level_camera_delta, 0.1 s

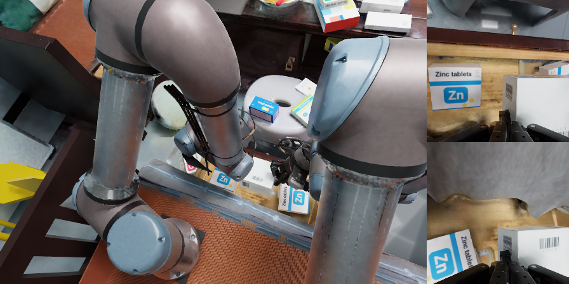R 37 936 253, -46 88 -11, -80 -36 47, 0. L -88 936 304, 12 92 -37, 92 -25 -30, 0. Camera 1217, -18 90 40, 98 19 0

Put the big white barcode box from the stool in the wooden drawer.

R495573491499500501501 L499572489499499499499
